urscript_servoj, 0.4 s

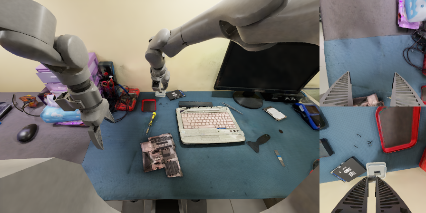R joints 30 4 -134 -59 -2 8 50, 541 8 64, 45 -10 -89, 23 97 0, 20. L joints -76 60 157 -146 132 -53 38, 171 245 116, 0 0 -100, 100 -9 0, 114. Base. Head 0 44. Camera -119 24 571, 70 0 -72, 0 -100 -1
servoj([0.5263, 0.0727, -2.3341, -1.0224, -0.0333, 0.1318, 0.8804]) # right
rq_move(213) # right
servoj([-1.3252, 1.0550, 2.7461, -2.5509, 2.3097, -0.9227, 0.6639]) # left
rq_move(12) # left
set_base([0.000, 0.000, 0.0000])
set_head([0.0000, 0.7756])

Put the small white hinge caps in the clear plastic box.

servoj([0.5015, 0.1013, -2.3350, -0.9590, -0.0494, 0.1759, 0.8660]) # right
rq_move(221) # right
rq_move(10) # left
set_base([0.000, 0.000, -0.0002])
set_head([0.0000, 0.7735])
